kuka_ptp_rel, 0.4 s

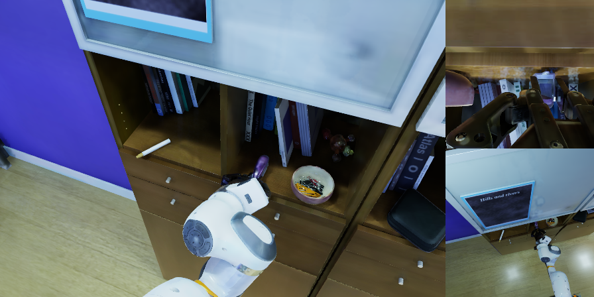R joints 51 26 -56 -109 -50 186 70, 784 81 22, 85 -12 -51, 13 99 -2, 22. Camera 238 -19 756, 63 23 -74, 33 -94 0

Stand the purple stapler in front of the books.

PTP_REL {A1 -0.29, A2 -0.19, A3 0.49, A4 0.27, A5 -0.26, A6 -0.94, A7 -0.93}
GRIP(0.2)
